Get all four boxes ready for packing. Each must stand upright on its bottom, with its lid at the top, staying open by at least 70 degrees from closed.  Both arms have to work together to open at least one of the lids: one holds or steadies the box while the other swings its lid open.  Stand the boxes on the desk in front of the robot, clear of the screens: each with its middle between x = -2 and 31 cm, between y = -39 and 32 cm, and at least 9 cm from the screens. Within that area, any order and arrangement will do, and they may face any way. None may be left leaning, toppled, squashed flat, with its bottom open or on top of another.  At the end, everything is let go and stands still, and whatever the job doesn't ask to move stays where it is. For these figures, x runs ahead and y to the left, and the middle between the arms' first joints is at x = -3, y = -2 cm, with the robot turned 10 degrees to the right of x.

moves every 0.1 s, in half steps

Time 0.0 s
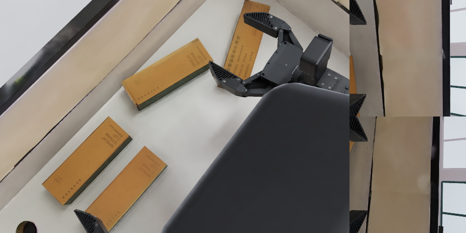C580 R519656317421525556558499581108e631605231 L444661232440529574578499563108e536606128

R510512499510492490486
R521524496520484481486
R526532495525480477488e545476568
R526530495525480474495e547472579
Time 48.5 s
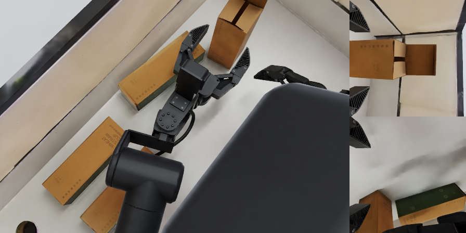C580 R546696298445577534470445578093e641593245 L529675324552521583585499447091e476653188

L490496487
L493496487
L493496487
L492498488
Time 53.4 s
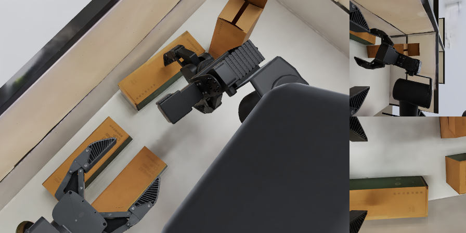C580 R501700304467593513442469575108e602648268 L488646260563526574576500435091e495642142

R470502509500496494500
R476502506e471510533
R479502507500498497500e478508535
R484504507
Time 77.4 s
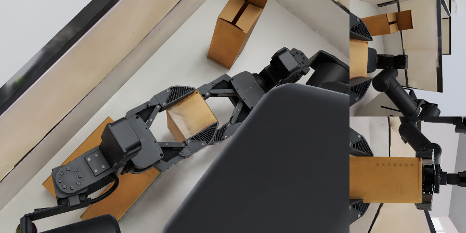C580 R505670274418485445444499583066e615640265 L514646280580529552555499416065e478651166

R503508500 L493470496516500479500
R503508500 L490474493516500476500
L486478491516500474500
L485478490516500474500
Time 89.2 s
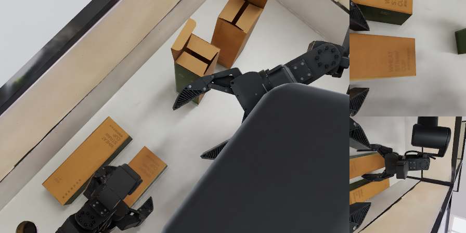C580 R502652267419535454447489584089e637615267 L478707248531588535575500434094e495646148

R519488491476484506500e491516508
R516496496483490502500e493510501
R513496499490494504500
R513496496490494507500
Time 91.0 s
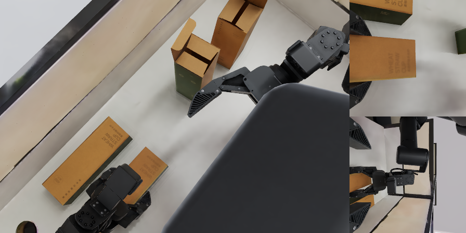C580 R510650264423517438438500578089e636618267 L478707248531588535575500434068e495646148

L500500500500500500487
L500502500500500500493
L500502500500500500493
L501500499500500500493
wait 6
L503490500506492497490
L504480502510484493490
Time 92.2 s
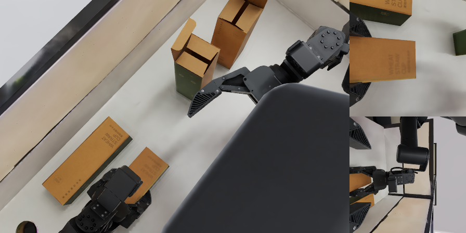C580 R510650264423517438438500578089e636618267 L479706248531587538578500437066e497645147

L504480499509484492490
L500482497509486495490
L500474500512478489490
L503464503515472483490
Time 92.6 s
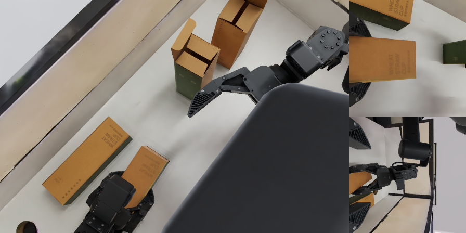C580 R510650264423517438438500578089e636618267 L480701248532581550585499448066e504643144

L500478500509482492490
L497494497501494499490e502494490
Le489498494
hold
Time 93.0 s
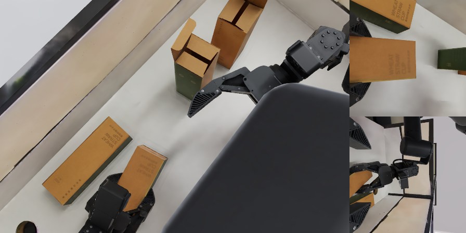C580 R510650264423517438438500578089e636618267 L480700248531579553588497453066e508641143

hold
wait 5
L501486501506488492490
L504470504512476483490
L501468501510470479490
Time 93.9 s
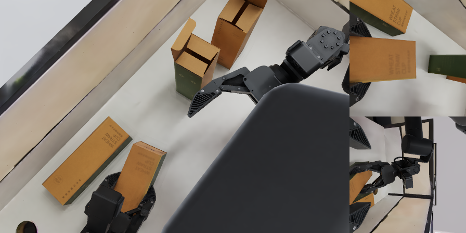C580 R510650264423517438438500578089e636618267 L481695249531573560592493462066e512640143

L500470503509468478490e531482490
L498470504508468476490e519484488
L500472500506472478490
L498472504508472476490
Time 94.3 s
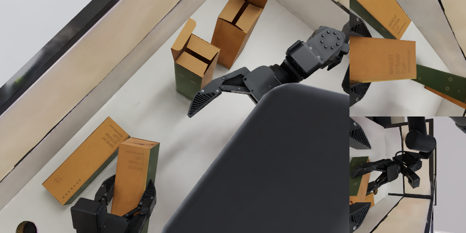C580 R510650264423517438438500578089e636618267 L481689250528564571596478482066e519638143

L498472504505472473490e525494506
L497474506502472473490e511496503
L496476504502472476490
L498478507501472475490
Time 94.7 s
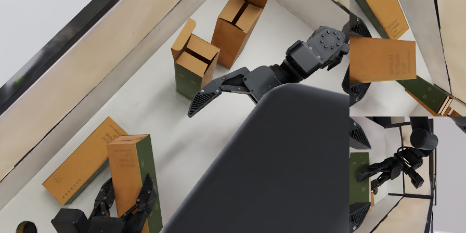C580 R510650264423517438438500578089e636618267 L481684252525557578591459501066e524637147

L498478507499472473490e518506522
L497476511499474473490e507510521
L494480506496476473490
L494480511496474473490
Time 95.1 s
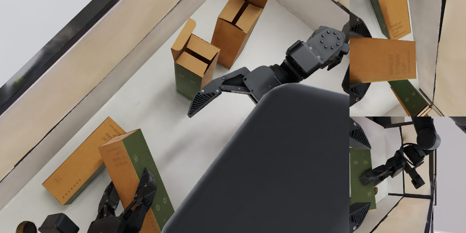C580 R510650264423517438438500578089e636618267 L482679254522554581579441518066e527639152

L494482511496474473490
L494486506494476473490
L489490503492474474490
L490492501491474470490
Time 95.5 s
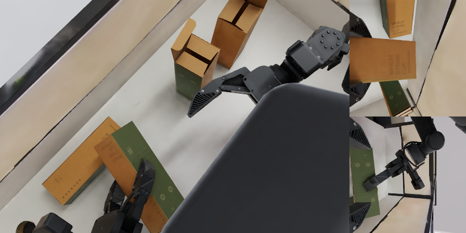C580 R510650264423517438438500578089e636618267 L482676256519552583563429531066e525642154

L492494500487472466490
L492492500485470461490
L494490500486468459490e482504490
L496492498484466454490e480492470
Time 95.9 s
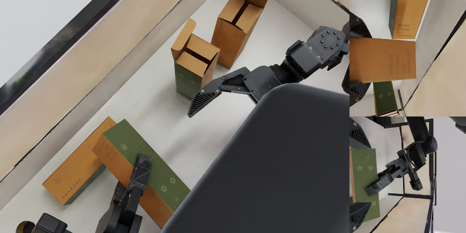C580 R510650264423517438438500578089e636618267 L482675258516555582543421544066e521643154

L502500496481470454490
L513510496481476457490
L513510502485480464490e477482456
L513508502485482467490e469482450
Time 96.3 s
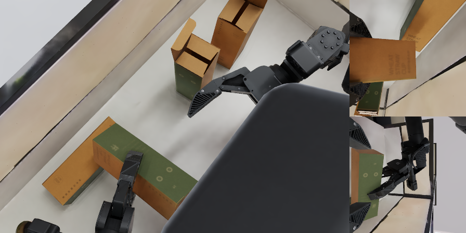C580 R510650264423517438438500578089e636618267 L482675258517560578510420559066e518641147

L518510499484486468490
L517508500484486468490
L513510502484486468490e481494483
L514512503485484470490e472494477
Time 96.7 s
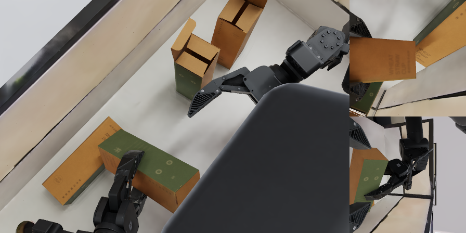C580 R510650264423517438438500578089e636618267 L485677258523564573485428568066e515640144

L517514498482486470490
L520512498482488467490
L516512502484488468490e476502492
L516516502484488468490e465500486
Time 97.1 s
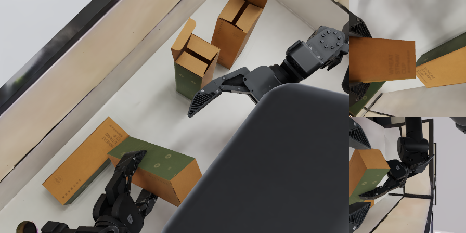C580 R510650264423517438438500578089e636618267 L488680257532567567463443574066e512640143

L518516496482490470490
L518516496484490468490
L518516499482488467490e472506499
L517516498482490467490e458504493
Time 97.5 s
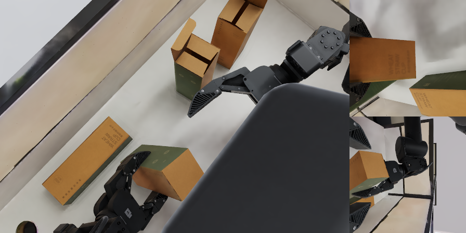C580 R510650264423517438438500578089e635618267 L492683256543566561446464576066e508641144

L520514495484494468490
R476496484508500503500 L518514496482492467490
R458494468515502507500 L516510499484492468490e467508503
R465488472511500509500 L508504500491496481490e451500489
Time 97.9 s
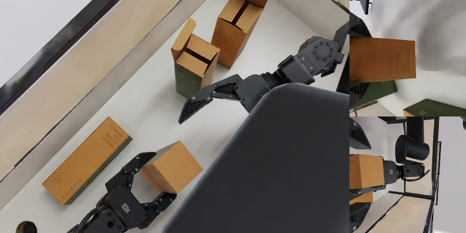C580 R505650261422519440438493578089e634620267 L496685255555562557437486576066e503643145

R476480481499494496500 L507506496491498484490
R476476487493492487500 L513502499489496477490
R481470485496490490500 L508502503491496479490e463504502
R483490485500494497500 L503500503496498490490e452496487
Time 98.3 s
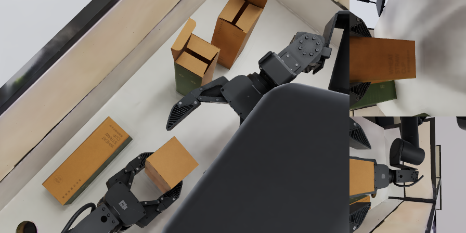C580 R501647258426522436435501576089e632623272 L498685255562557554434499576066e498644145

R486502488 L497504497
R488510490
R490508493
R490508493 Le478494491
